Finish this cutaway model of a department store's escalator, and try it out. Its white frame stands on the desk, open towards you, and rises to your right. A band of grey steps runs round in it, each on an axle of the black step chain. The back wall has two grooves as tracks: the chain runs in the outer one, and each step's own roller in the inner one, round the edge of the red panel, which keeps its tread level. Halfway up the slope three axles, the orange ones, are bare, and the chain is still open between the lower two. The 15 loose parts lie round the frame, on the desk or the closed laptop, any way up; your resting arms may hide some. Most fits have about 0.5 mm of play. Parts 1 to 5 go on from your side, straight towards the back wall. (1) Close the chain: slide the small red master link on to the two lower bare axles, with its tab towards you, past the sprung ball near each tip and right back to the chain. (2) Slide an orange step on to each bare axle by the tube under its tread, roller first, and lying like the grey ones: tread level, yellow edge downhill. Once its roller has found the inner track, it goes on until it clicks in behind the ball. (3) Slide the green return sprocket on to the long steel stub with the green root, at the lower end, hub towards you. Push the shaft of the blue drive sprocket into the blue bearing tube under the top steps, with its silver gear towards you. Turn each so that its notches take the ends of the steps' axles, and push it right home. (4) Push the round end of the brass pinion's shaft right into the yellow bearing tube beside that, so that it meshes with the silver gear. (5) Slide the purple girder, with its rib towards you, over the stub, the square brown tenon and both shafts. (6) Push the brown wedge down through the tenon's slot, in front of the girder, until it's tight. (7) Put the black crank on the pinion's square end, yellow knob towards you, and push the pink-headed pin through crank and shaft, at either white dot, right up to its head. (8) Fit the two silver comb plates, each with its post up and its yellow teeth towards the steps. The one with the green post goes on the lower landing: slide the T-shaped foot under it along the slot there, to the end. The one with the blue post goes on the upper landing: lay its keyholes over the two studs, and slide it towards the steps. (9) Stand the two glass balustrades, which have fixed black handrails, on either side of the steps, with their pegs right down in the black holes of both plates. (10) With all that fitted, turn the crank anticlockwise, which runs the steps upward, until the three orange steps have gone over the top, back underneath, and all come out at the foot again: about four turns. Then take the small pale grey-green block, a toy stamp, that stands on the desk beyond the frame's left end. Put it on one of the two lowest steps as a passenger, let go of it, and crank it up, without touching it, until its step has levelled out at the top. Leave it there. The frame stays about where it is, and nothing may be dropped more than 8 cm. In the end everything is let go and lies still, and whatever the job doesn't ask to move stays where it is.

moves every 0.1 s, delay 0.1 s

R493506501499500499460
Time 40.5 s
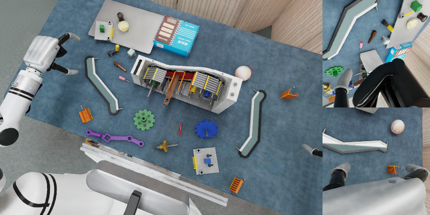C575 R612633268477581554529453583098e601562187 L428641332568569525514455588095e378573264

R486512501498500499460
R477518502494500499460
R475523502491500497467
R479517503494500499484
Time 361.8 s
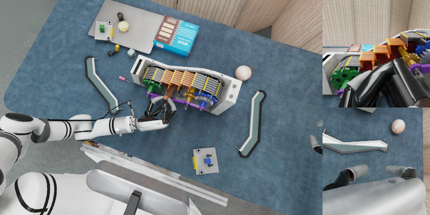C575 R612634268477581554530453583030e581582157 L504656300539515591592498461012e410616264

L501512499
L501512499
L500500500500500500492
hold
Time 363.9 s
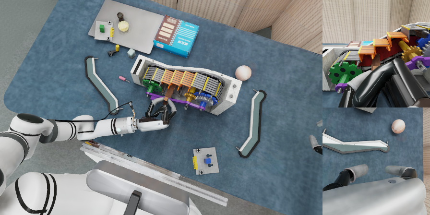C575 R612634268477581554530453583030e581582157 L505660300539516591592497461012e415618264

L501505498
L501505498
L500505498
L500504498
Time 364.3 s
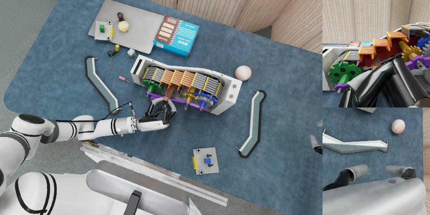C575 R612634268477581554530453583030e581582157 L505660300539516591592497461012e415618264

L501504498
L501505498
L500505498
L500504498
L501504498
L501506498
L500508498
L501507498
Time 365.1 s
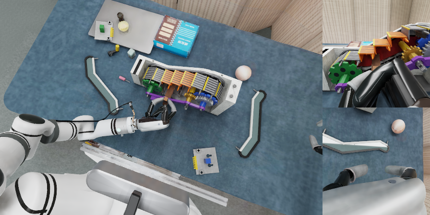C575 R612634268477581554530453583030e581582157 L505660300539516591592496461012e415618264

L501507498
L501507498
L501507498
L501507498
L501507498
L501507498
L501507498
L501507498499501503514
L501507498499501503514
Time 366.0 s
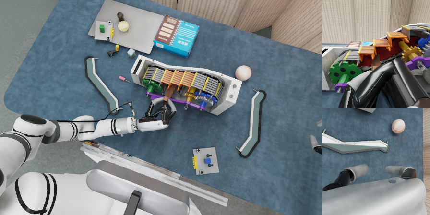C575 R612634268477581554530453583030e581582157 L505660300539516591592497461012e416618264

L500507498499501502510
L500502499
hold
hold
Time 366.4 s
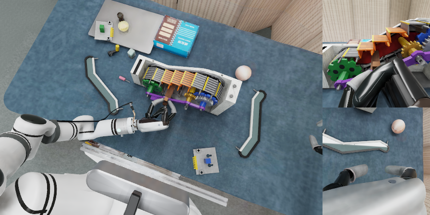C575 R612634268477581554530453583030e581582157 L505662299539518590592498460015e415618264

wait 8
L497492496
L494483491
L485476493497498501513
L477475497493496503513
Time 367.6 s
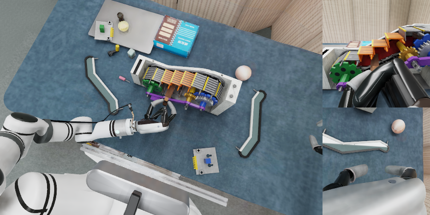C575 R612634268477581554530453583030e581582157 L503655296539519590592496461020e407614265

L469482510488493504508
L467489517486492504500
L477495515491494503500e481478507
L478494515490494503500e484477508
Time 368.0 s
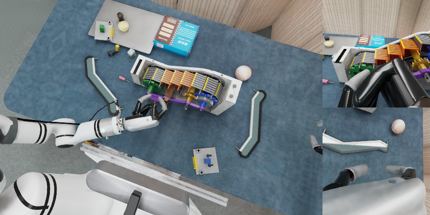C575 R612634268477581554530453583030e581582157 L493649300530535589595494470025e394603265

L473491517486493502500
L478493514491494502500
L478495515491493502500
L474493518486492501500
